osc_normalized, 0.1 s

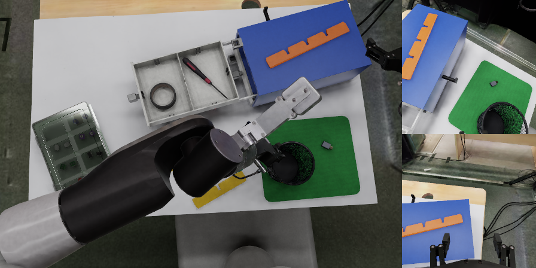R 467 -229 198, 82 11 -55, 13 -99 0, 69. L 303 5 133, 23 -52 -82, -83 -54 11, 28. Camera 204 146 816, 17 -1 -98, -6 -100 0

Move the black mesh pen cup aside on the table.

[0.000, 0.000, 0.000, 0.000, 0.000, 0.000, -1.00, -0.006, -0.021, -0.017, 0.037, -0.007, -0.025, 0.20]
